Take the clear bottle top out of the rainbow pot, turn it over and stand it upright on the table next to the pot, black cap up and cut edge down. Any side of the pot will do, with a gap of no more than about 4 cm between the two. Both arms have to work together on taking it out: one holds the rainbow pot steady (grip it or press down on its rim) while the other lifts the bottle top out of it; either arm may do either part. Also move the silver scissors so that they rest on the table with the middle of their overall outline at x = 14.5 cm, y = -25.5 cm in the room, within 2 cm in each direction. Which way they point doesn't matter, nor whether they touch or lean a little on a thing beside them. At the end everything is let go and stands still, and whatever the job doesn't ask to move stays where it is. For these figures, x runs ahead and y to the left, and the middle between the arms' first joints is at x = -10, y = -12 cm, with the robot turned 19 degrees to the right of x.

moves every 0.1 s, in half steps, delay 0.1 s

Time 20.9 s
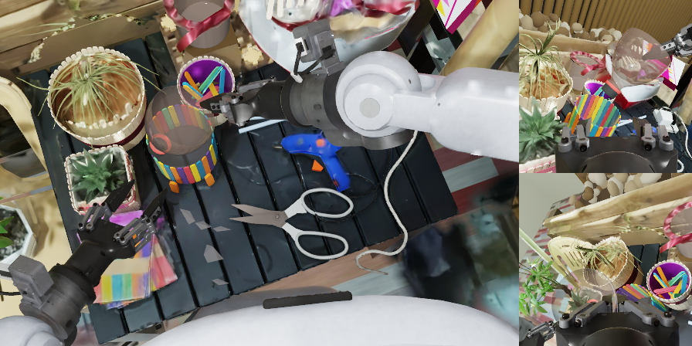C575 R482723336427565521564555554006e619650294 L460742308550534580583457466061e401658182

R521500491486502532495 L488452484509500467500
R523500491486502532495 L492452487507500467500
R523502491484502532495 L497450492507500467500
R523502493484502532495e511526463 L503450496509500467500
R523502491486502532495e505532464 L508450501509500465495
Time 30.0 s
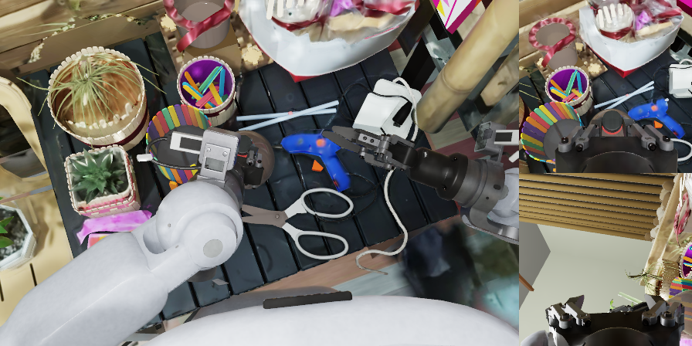C575 R526720326406488533496597522089e634659260 L496745325518581555596497473029e412685232

L506538501
L501540504e481482538
L502544498e476478545
L496534501
L500528498
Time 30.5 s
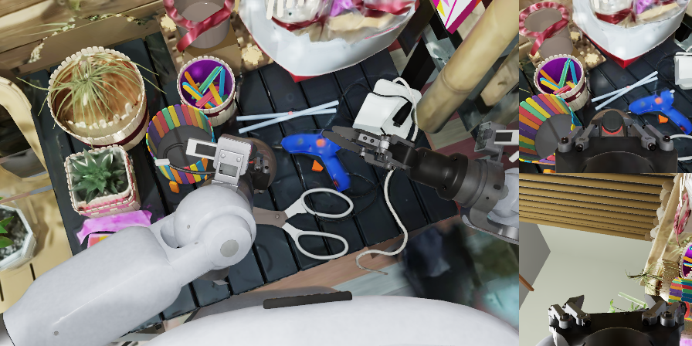C575 R526720326406489533496597522089e634659260 L497756325516582555596499473029e411684240

L500518500e489486525
L502514500e486484530
L498512502
L498514498
L500510500
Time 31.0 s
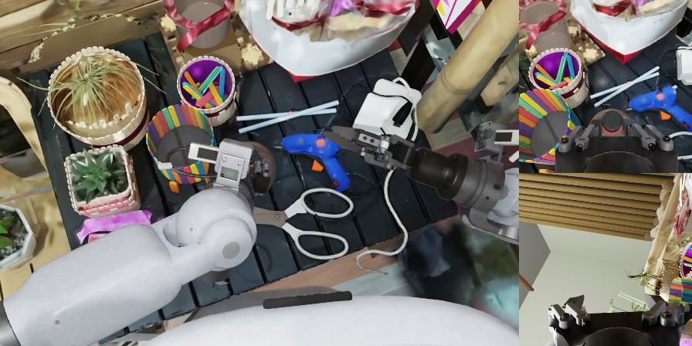C575 R526720326406489533496597522089e634659260 L497760325516582554596499473029e410682244

L500508500e491488523
L502510500e490486527
L498512502
L498512500
L502508500
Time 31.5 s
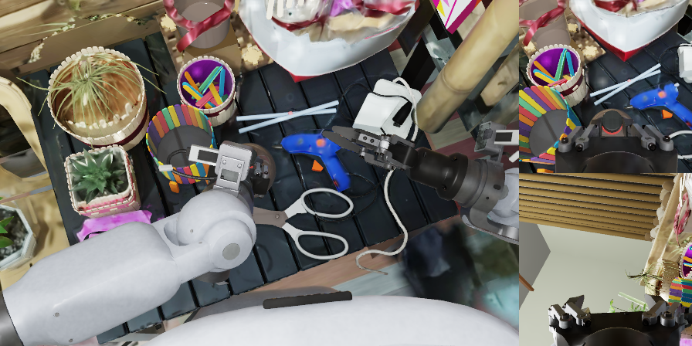C575 R526720326406488533496597522089e634659260 L497762325516582554596499473029e409680247

L502502500500500498524
L504500501500500498524e496494512
L502500500500500500521e496494512
L500500500500500500506
hold
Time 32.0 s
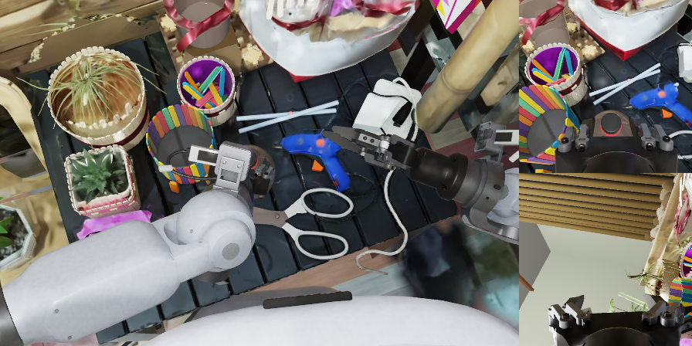C575 R526720326406488533496597522089e634659260 L497763325517582554596499473051e408679248

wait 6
L499476494
L496454485
L493430477
L490420468
L472424470502502500517
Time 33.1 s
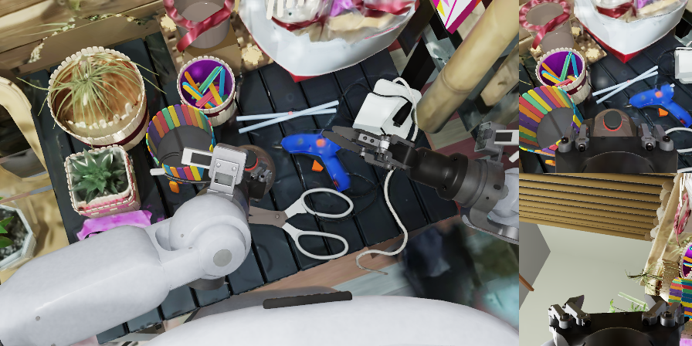C575 R526720326406488533496597522089e634659260 L495753321516583554596499473052e404676247

L453432472502502500517e441444490
L433438473500500500532e429428484
L430438478502500500524
L459462488502500500515
L492484497
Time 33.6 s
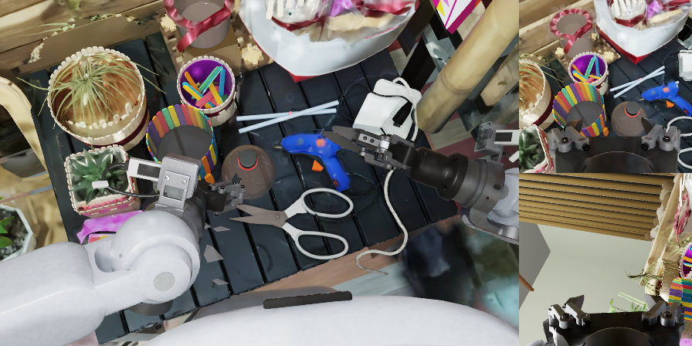C575 R526720326406488533496597522089e634659260 L481738315516582554596500473088e391663242

L504498499
L502500500
hold
hold
hold
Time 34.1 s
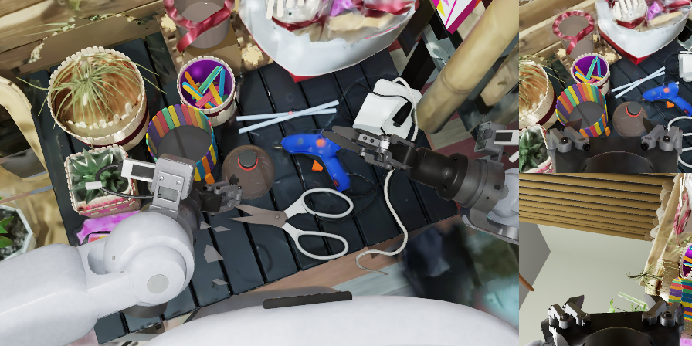C575 R526720326406488533496597522089e634659260 L481737314516582555596499473090e390662241

hold
hold
hold
hold
hold
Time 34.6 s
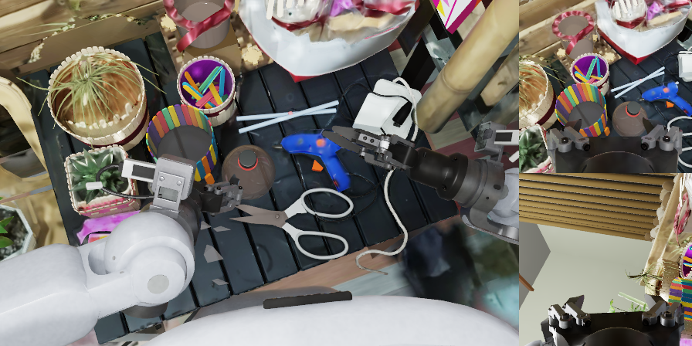C575 R526720326406488533496597522089e634659260 L481737314516582554596499473090e390662241

hold
hold
hold
